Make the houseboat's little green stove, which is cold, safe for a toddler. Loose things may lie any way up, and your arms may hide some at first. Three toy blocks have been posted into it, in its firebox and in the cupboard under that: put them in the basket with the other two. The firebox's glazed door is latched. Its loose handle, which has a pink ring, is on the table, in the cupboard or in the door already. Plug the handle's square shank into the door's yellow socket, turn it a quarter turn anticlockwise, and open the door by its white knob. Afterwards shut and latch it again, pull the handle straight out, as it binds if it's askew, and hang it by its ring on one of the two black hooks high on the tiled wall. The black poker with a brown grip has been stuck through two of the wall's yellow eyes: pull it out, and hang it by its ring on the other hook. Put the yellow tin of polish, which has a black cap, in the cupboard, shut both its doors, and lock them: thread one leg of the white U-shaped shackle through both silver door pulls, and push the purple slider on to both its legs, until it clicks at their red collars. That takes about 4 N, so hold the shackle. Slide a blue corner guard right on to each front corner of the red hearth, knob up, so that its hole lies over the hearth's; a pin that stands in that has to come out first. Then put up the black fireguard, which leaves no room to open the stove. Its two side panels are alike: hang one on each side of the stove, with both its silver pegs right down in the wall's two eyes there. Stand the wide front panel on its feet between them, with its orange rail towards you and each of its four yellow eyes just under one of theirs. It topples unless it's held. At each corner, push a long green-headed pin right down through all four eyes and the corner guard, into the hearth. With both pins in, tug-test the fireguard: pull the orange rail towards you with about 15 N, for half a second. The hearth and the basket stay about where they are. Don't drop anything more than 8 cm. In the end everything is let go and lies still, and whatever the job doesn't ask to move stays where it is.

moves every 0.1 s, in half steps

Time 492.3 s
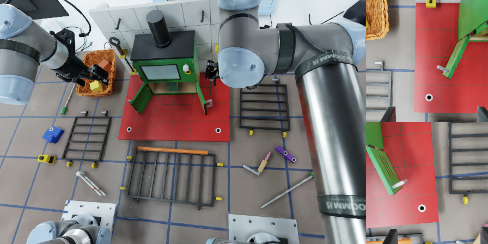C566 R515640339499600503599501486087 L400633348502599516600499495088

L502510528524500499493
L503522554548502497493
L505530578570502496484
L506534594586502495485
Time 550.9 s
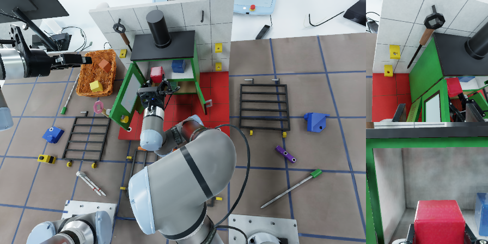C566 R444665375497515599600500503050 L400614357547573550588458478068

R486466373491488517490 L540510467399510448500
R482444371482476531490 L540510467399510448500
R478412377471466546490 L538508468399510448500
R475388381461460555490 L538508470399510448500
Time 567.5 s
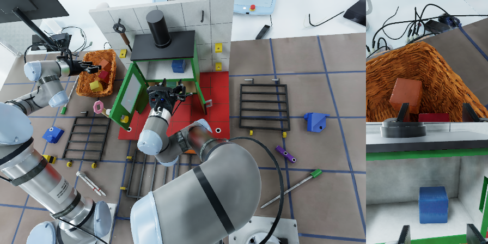C566 R463661367516528595599500483063 L352689421533572562588501452061

hold
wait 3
R503506524
R509514550
R515526583502498500500
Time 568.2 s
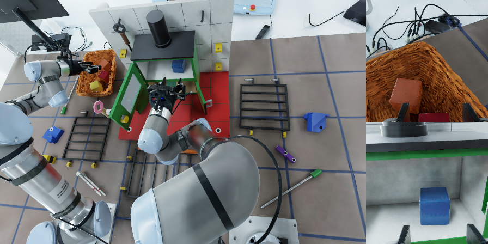C566 R463662369516528595599500483063 L352689421533572562588501452061

R521534609
R521534609
R518530601
R517526587
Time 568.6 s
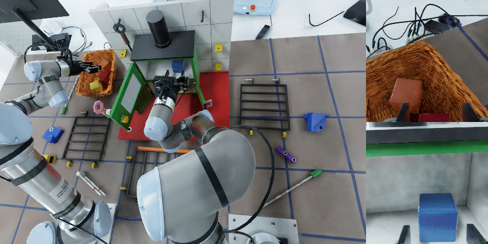C566 R465666382515527595599500484063 L352689421533572562588501452061

R515524575
R511518555
R508514540
R505508524
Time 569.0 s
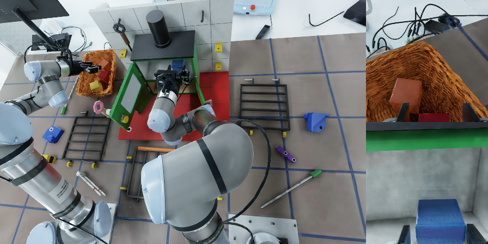C566 R466668389515527595599500484063 L352689421533572562588501452061

R505506514
R502504508500500498460
R502504506500500498460
R502502504500500498460
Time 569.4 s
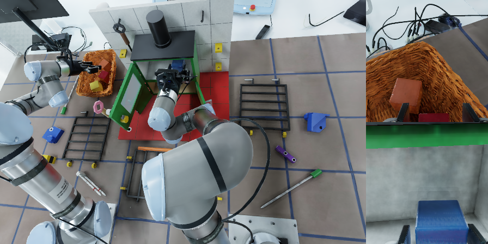C566 R466668390515527595599500484057 L352689421533572562588501452061

R502502502
R502500502500500500460
R502500500500500500460
R502500500500500500460
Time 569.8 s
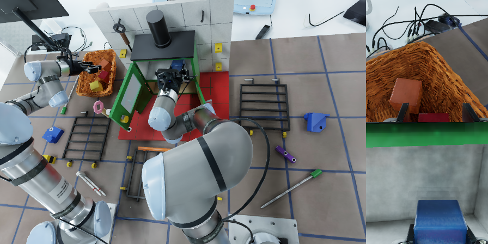C566 R466668390515527595599500484050 L352689421533572562588501452061

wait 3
R499494490 L506492472482486499500
R497486482 L514482443462472498500
R495484452 L523472412440456500500
R493480426 L527460390426446501500
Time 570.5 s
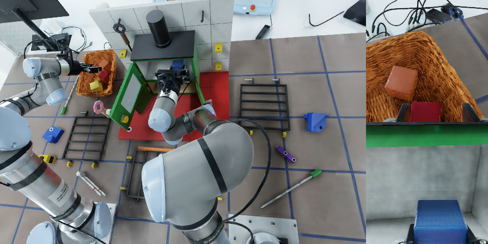C566 R466668388515527595599499484050 L353688415528579554592494461061

R492480406 L530456374416440499500
R491480394 L532450368412436502500
R491482386 L533448362408434502500
R491484380 L535446360408434502500
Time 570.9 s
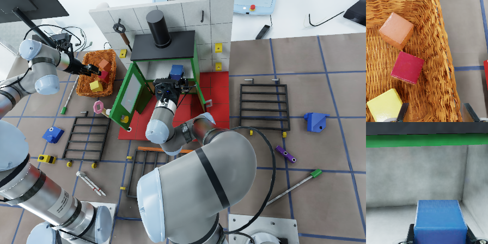C566 R466666376515527595599499484050 L357684400518595527598484491061

R478466369502490498490 L535444360408434502500
R465448360501482492490 L535444360408434502500
R442428347503468486490 L537442359406434502500
R422414339505458480490 L537442359406432502500
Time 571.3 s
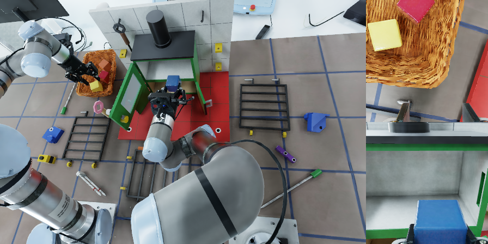C566 R462661360510526596600496491050 L362678383515599493596487524061

R401412332506450476490 L537446359406432502500
R385414331508444473490 L539446359406432502500
R369422332510442473490 L539446361406434502500
R359430332512440471490 L540446363406434500500
